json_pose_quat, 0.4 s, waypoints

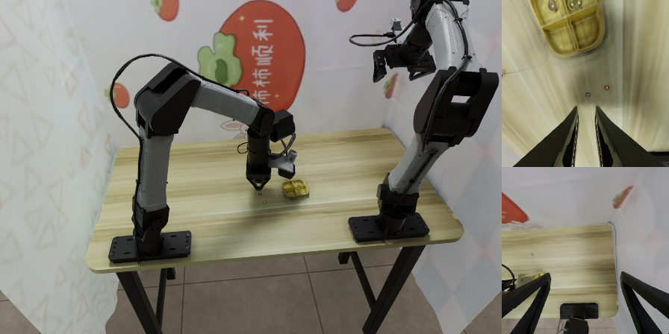R 268 -357 312, 46 0 -89, -1 -100 -1, 98. L 167 16 48, 6 -3 -100, -99 15 -6, 25. Camera -529 105 724, 75 -7 -66, -10 -100 0
{"right": {"position": [0.268, -0.357, 0.312], "rotation": [0.001, -0.972, 0.007, -0.236], "gripper": 0.098}, "left": {"position": [0.167, 0.016, 0.048], "rotation": [0.012, -0.649, 0.760, -0.029], "gripper": 0.025}}

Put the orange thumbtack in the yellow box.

{"right": {"rotation": [0.001, -0.972, 0.007, -0.237]}, "left": {"position": [0.167, 0.017, 0.035], "rotation": [-0.005, -0.642, 0.766, -0.015], "gripper": 0.026}}
